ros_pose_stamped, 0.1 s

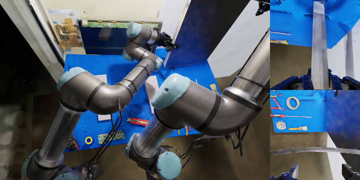R 508 -585 582, 0 -42 -91, 100 -1 0, 88. L 633 -436 209, -5 -89 -45, 99 0 -11, 32. Camera 82 -8 983, 36 -15 -92, -19 -98 9
right_pose: {position: {x: 0.5081, y: -0.5851, z: 0.5816}, orientation: {x: 0.693, y: 0.688, z: -0.153, w: 0.152}}
right_gripper: {position: 0.0876}
left_pose: {position: {x: 0.6326, y: -0.4358, z: 0.2085}, orientation: {x: 0.584, y: 0.621, z: -0.401, w: 0.335}}
left_gripper: {position: 0.0325}

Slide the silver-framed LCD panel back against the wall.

right_pose: {position: {x: 0.4915, y: -0.5902, z: 0.5844}, orientation: {x: 0.692, y: 0.688, z: -0.154, w: 0.154}}
right_gripper: {position: 0.0874}
left_pose: {position: {x: 0.6515, y: -0.4354, z: 0.2093}, orientation: {x: 0.565, y: 0.635, z: -0.427, w: 0.307}}
left_gripper: {position: 0.0000}
